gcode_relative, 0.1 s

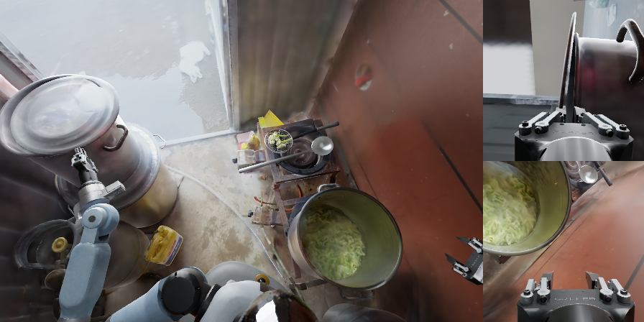R 435 -373 475, 52 4 -85, 85 -2 52, 50. L 185 787 440, 52 85 0, 0 0 -100, 14. Camera 92 92 1155, 39 21 -90, 48 -88 0

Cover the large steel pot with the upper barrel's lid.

T1 G91 G1 X0.0 Y0.0 Z0.0 A0.0 B0.0 C0.0 S50.5
T2 G91 G1 X-3.1 Y-5.3 Z0.1 A0.0 B0.0 C0.0 S0.0
